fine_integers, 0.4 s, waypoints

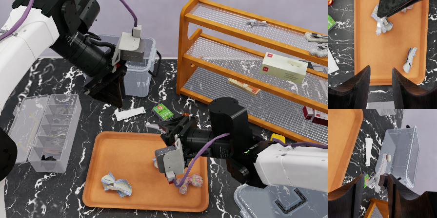R 325 0 147, 34 88 -32, 41 17 89, 30. L 344 93 235, -8 -68 -73, -100 4 7, 27. Camera -115 -3 734, 65 0 -76, 1 -100 0
32479,31,14677,8684,23890,18158,2981,34358,9299,23484,17502,-17634,6170,2654

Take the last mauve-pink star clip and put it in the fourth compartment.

33060,1653,20249,6805,22779,19672,2702,34377,9417,23522,17513,-17703,6199,2624
